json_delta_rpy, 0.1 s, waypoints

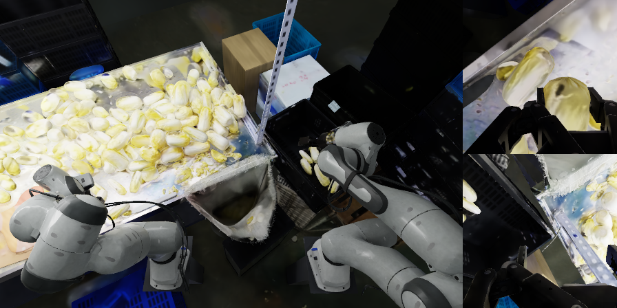R 389 -253 317, 41 33 -85, -2 93 36, 88. L 190 701 121, -2 -8 -100, 17 98 -8, 49. Camera -174 44 1228, 50 3 -87, 1 -100 -3

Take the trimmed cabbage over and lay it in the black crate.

{"right": {"position": {"x": 9.5, "y": 40.1, "z": -20.0}, "rotation": {"roll": 3.4, "pitch": 0.9, "yaw": 0.5}}, "left": {"position": {"x": 30.7, "y": -59.6, "z": 0.0}, "rotation": {"roll": -0.5, "pitch": 0.1, "yaw": 0.2}, "grip": 0.11}}
